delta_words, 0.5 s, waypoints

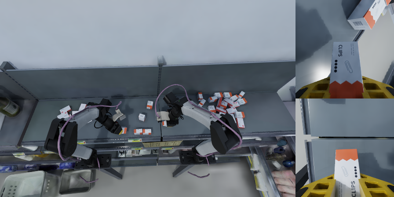R 117 885 384, -23 97 0, -7 -2 100, 19. L -183 894 328, 56 79 -24, 59 -59 -55, 19. Camera 953, -1 84 54, 100 1 0

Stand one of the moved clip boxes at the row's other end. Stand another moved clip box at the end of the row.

R left 38 down 1 near 33 tipnear 4 cw 2 tipleft 41 close 19 L right 22 up 1 away 6 tipaway 44 cw 23 tipright 26 close 19
